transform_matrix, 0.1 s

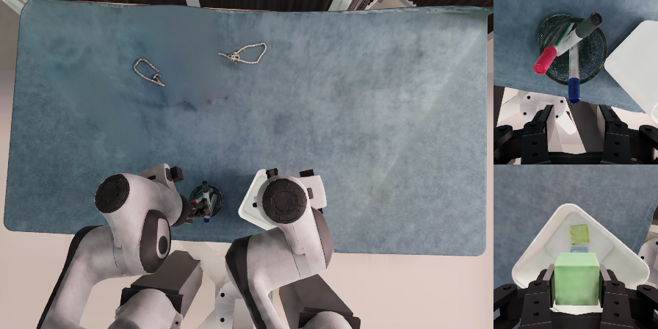R 365 -50 219, 1 -4 -100, -94 -33 0, 33. L 299 137 184, -13 -34 -93, 41 -87 26, 39. Camera 365 20 1170, 8 1 -100, 12 -99 0
right matrix: 0.329 -0.944 0.009 0.365 -0.944 -0.329 -0.036 -0.050 0.037 0.003 -0.999 0.219; gripper: 0.033
left matrix: 0.904 0.409 -0.125 0.299 0.348 -0.874 -0.338 0.137 -0.247 0.262 -0.933 0.184; gripper: 0.039

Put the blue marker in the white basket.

right matrix: 0.343 -0.939 0.010 0.360 -0.939 -0.343 -0.036 -0.045 0.037 0.003 -0.999 0.220; gripper: 0.000
left matrix: 0.892 0.437 -0.112 0.299 0.379 -0.861 -0.340 0.137 -0.246 0.261 -0.934 0.179; gripper: 0.040
